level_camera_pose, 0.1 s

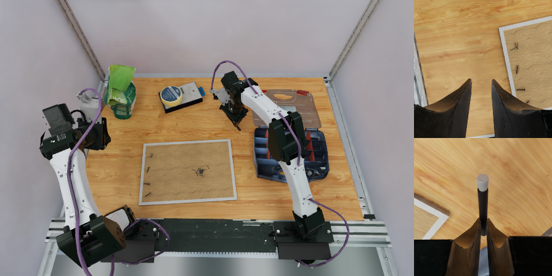R 107 916 591, -14 98 17, 73 -1 68, 9. L -358 733 419, 13 72 69, 98 -1 -18, 22. Camera 969, -2 87 49, 100 2 0
R527729398486598517573499568009 L411683355513572569598499482022

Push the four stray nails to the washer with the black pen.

R525729403479596519568500573005 L411683355513572568598499482022
